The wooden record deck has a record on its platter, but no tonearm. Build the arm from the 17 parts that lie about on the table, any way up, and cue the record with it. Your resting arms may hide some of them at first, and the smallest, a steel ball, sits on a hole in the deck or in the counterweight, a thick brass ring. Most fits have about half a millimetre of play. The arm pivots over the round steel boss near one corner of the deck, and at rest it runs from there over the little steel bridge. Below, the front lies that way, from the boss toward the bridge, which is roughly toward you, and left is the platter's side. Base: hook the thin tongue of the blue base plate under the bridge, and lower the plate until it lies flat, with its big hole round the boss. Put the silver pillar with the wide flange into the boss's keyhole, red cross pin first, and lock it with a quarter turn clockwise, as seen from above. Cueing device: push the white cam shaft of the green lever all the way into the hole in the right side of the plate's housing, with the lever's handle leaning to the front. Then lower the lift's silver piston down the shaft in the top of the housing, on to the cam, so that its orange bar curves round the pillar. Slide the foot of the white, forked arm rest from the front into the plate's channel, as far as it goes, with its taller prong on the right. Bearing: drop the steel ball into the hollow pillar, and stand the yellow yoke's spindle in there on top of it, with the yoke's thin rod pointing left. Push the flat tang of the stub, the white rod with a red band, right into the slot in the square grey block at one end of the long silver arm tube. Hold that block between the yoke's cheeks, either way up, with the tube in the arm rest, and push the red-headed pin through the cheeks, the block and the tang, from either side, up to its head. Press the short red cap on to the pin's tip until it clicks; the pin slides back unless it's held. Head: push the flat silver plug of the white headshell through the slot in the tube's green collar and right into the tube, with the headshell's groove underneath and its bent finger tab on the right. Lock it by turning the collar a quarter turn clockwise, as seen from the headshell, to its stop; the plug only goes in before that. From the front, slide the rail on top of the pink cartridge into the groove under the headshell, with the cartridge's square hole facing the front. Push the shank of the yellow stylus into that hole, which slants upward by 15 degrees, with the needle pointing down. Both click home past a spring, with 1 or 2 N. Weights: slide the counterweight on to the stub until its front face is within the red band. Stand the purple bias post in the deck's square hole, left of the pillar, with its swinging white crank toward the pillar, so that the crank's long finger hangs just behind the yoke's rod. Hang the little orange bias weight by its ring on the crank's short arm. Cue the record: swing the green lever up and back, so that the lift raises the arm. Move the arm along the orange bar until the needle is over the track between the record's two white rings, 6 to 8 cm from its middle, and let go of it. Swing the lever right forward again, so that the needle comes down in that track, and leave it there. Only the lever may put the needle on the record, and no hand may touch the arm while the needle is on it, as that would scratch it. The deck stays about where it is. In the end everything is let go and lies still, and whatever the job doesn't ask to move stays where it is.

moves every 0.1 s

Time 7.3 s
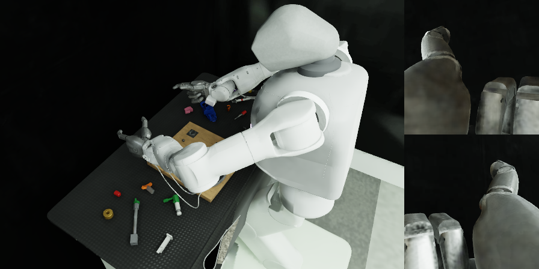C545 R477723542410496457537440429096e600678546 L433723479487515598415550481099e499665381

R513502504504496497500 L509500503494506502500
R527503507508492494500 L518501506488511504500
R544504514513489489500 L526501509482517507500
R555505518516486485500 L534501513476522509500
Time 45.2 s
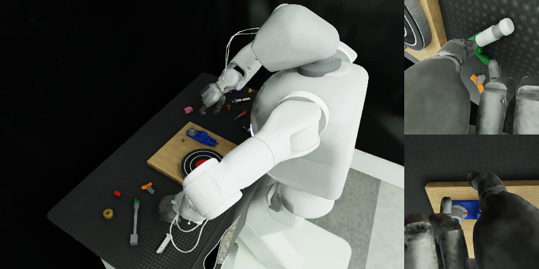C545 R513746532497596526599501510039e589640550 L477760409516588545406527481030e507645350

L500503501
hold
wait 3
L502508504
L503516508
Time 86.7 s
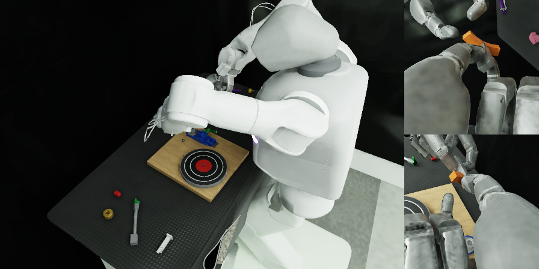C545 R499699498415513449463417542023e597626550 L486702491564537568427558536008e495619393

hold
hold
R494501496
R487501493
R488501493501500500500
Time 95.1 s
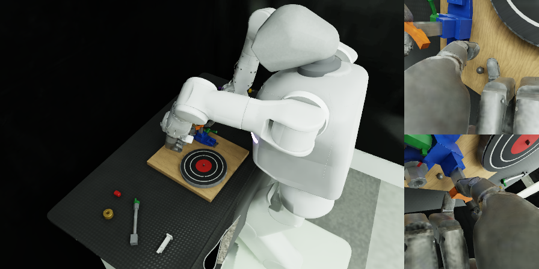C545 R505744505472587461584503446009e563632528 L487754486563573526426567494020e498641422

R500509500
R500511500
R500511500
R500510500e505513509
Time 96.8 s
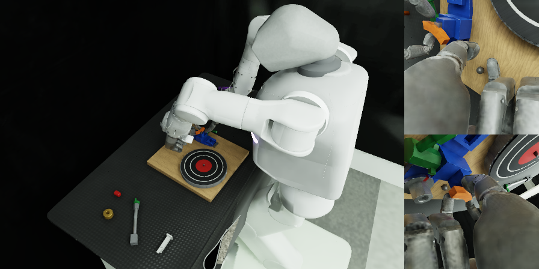C545 R505751505472588461584503446022e565640532 L487754486563573526426567494020e498641422

hold
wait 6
R502494503 L498498487499502501500
R505487506 L495496474497504502500
R513484513 L491495458495507503500
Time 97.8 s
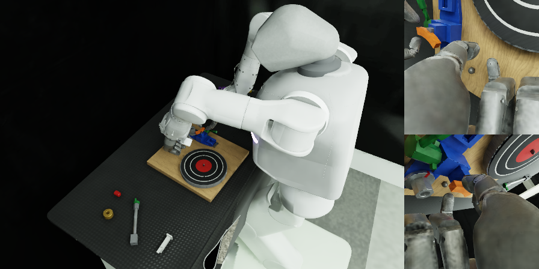C545 R508748507472588461584503446023e567637533 L486753478563575520424565495020e497637418

R520485518498500499500 L491494446495509503500
R520492517499500500500e523493521 L491494440495510505500
R519498515502501501500e520500518 L491494437495511507500
R510500509 L492495435496511508500
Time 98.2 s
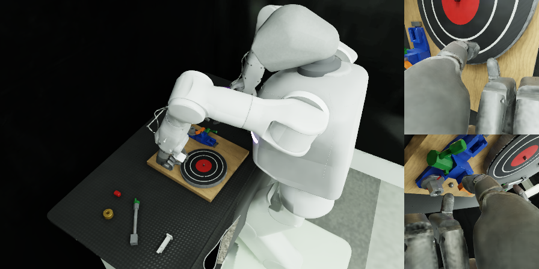C545 R516745513472588461584503446023e574634540 L482751451558582504418557503020e495627409

R502499502 L493496435497511510500e498480471
L495498435497511512500e500483472
Re509504508 L495499435498511513500
Re511506510 L495500435497511514500
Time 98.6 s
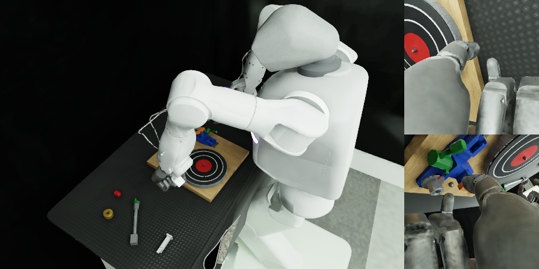C545 R516745513472588461584503446023e576634541 L479750422540591491410541517020e495621399

L495501435496511516500
L495502435495511518500
L495504435495511519500
Re513507510 L496505440494510518500
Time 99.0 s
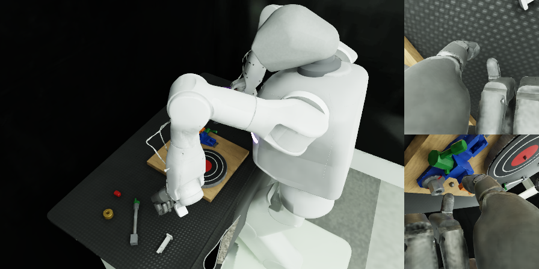C545 R516745513472588461584503446023e577635542 L476751394511597480406517530020e495622397

Re515508512 L498506445493510517500
L498506460495508512500e496524505
L499505473496505508500e497513484
L499502486498502504500
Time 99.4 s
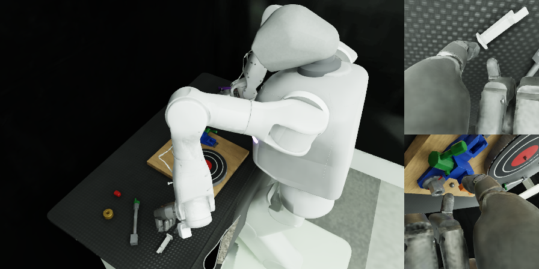C545 R516745513472588461584503446023e580636544 L475753379492596473408503539020e493630399

Re509505506 L500501496
Re508505506
hold
hold
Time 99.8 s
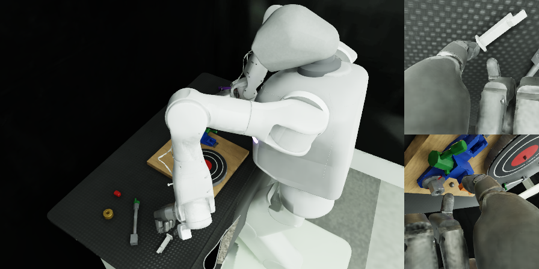C545 R516745513472588461584503446023e581637546 L475753378492596473408503539020e493630397

hold
L496508500501503501505
L492517499503507502505
L493518498503508502500e498517478
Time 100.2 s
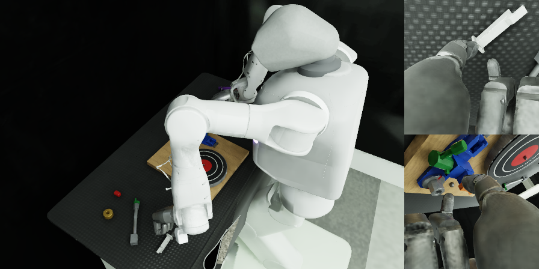C545 R516745513472588461584503446023e582637546 L473758378488596476411500546024e493634395

L493516497502506502500
L496509498
Le500500495
Le500497495
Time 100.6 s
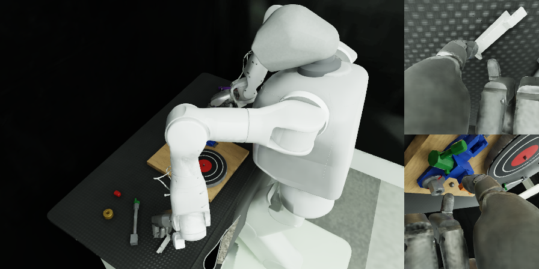C545 R516745513472588461584503446023e582637546 L472761378486596478413499549024e492638391

hold
hold
hold
L498508498499500500500
L497517495
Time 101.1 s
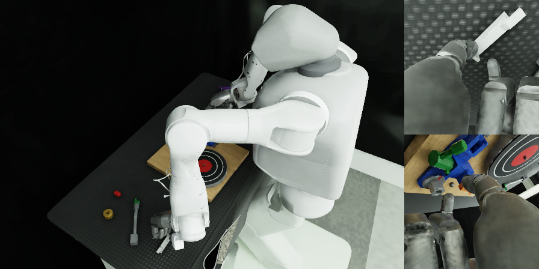C545 R516745513472588461584503446023e582637546 L471764377486596477413499550024e492639389

L499516494e502511479
L500512496e503506475
L499508496
L500506498
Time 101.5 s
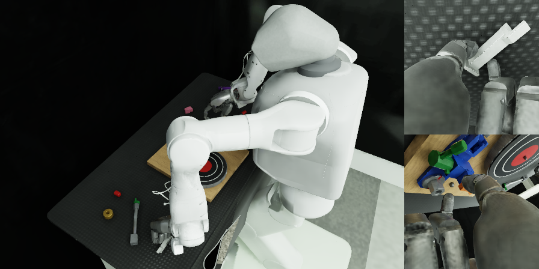C545 R516745513472588461584503446023e582637546 L470768376486596477413499549024e493643383

L501503499e502501488
Le502498488
hold
hold
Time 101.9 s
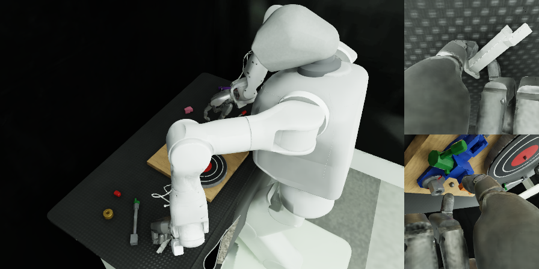C545 R516745513472588461584503446023e582637546 L470769376486596477413499549024e494643380

hold
L500500500499499500474
L500500500499499500474
L500500500500500500492
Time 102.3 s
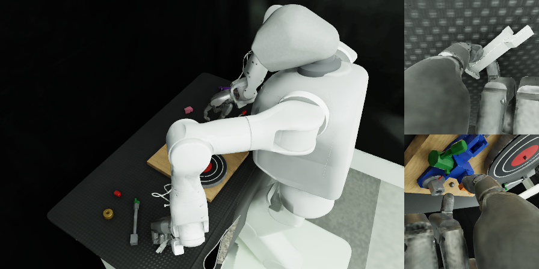C545 R516745513472588461584503446023e582637546 L470769376486596476413499549012e494643380

L500500500500500500492
L500500500500500500492
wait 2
L500496500
L500491500
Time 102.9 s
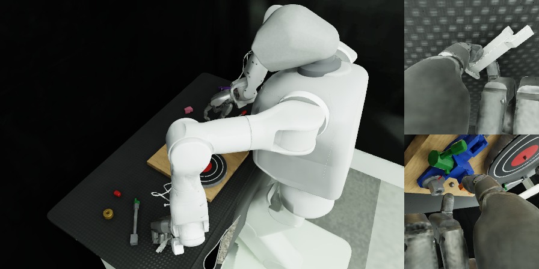C545 R516745513472588461584503446023e582637546 L470768376486596476413499549012e494641380

L499486500e504483481
L499482500e506478474
L499481499
L499483500
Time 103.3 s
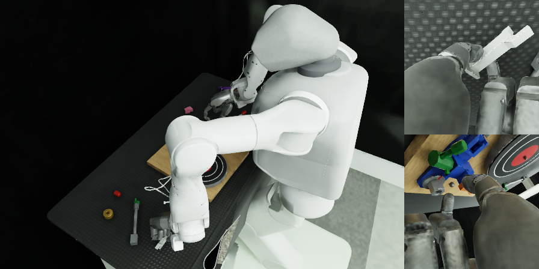C545 R516745513472588461584503446023e582637546 L470760375486596476413499549012e495634373

L500491501e505490487
L500498501e504497487
hold
hold
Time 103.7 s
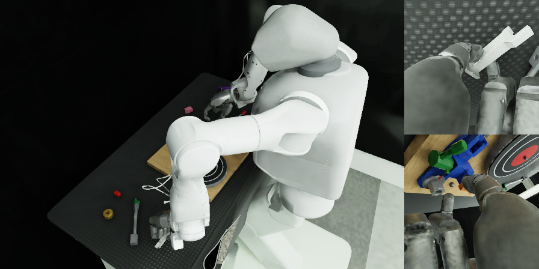C545 R516745513472588461584503446023e582637546 L470759376486596476413499549012e497631370

hold
R493490496499502506500 L501496511505496496492
R486480491497503512500 L502492523510491491492
R478468484496506519500e512513508 L502487537517486486492
R472458480496509524500e532536519 L503483547522482482492e515492469
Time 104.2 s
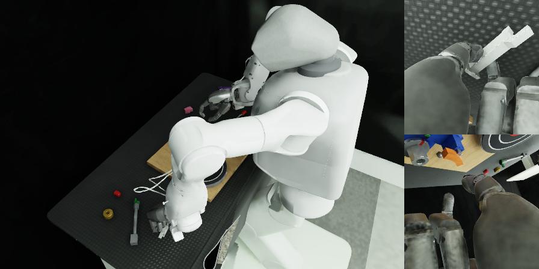C545 R508733507450577461578520440023e586643548 L472755388506600495406507534012e499629364

R470455480495510526500 L503481552524479479492e516499470
R470454481494511528500 L504480554525478478492
R476464483495508523500e564607489 L504480554525479479492
R481475487497508516500e560608472 L504481554525478478492
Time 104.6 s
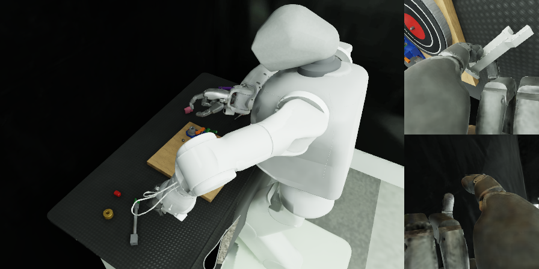C545 R495715497424551460562539432023e600668550 L473746412532586538406531510012e504631355

R482491498500508510500e539582469 L504481554524478478492
R482505505501507505500e520557471 L505481554524479478492
R491510502500504500500e508529482 L505481555525479478492
R499503497 L505482554525479478492
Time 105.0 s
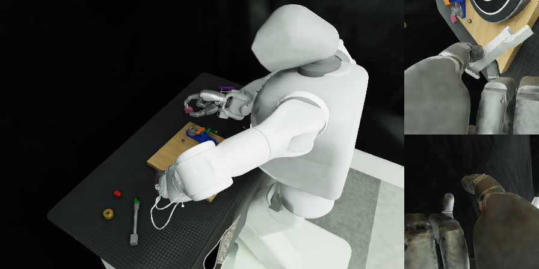C545 R490715497418546466554543428023e608689541 L475737436537551578421561498012e503638356

L505482554525479478492
L506482554524479478492
Re509513491 L506482555524479478492
Re511516489 L506482555525479478492
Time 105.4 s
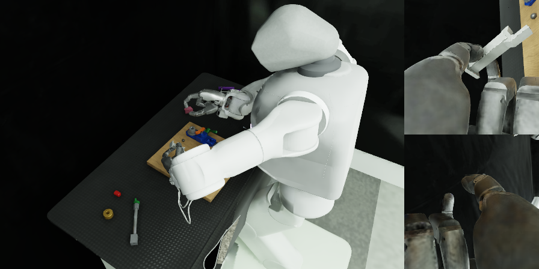C545 R490715497418546466554543428023e610691540 L477729461516507598446584503012e500648363

R501503499 L506482555525479477492
L507483555525479477492e501542522
L506484550523481480492e506545521
Re511515488 L507488544520483481492
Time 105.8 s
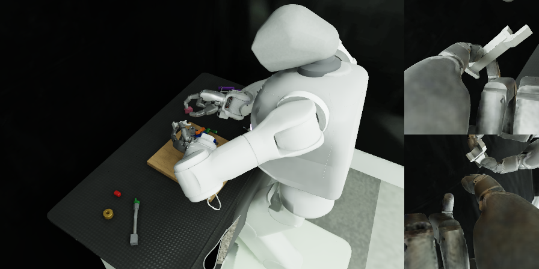C545 R489715497418546466554543428023e611692539 L478720483481471594471593523012e500664373

Re511516487 L506491533515487486492
R501503499 L505494524510492491492
L502498512505496495492e508518504
L501501502
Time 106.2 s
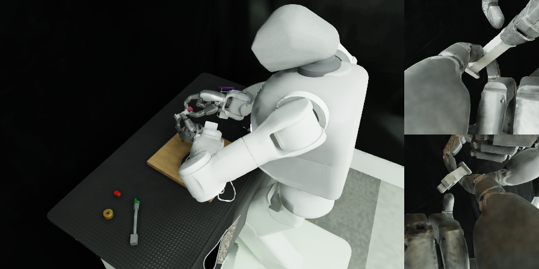C545 R490715497418546466554543428023e613695537 L480718492468462587479592533012e503673379

hold
hold
hold
hold
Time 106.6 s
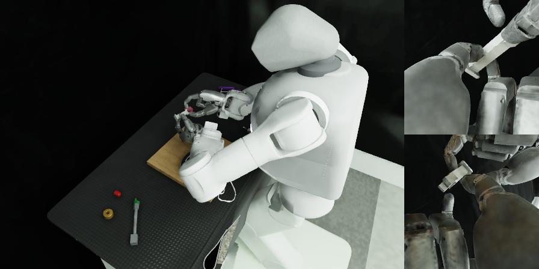C545 R490715497418546466554543428023e613696536 L480718492467462587479592533012e503673379

hold
hold
R494503498501499500500
R488506496501498500500
